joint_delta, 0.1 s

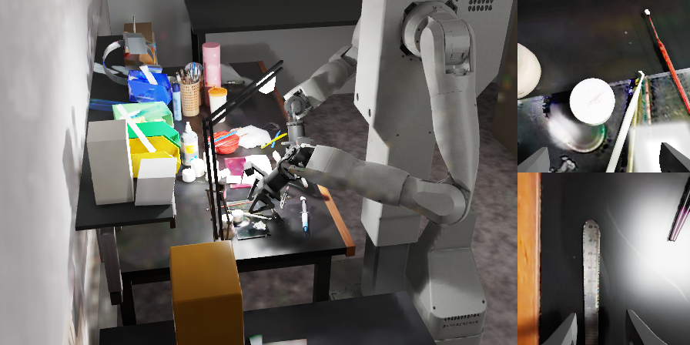R joints 2 -45 38 121 20 -41 63, 310 -86 39, -2 44 -90, 100 -1 -3, 30. L joints 0 33 -33 -112 58 42 -43, 512 130 56, 66 -11 -74, -16 -99 1, 65. Camera 785 1741 1131, -15 -85 -51, -98 18 0

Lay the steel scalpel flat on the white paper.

R495512511493512493505495 L505502500505500499499499
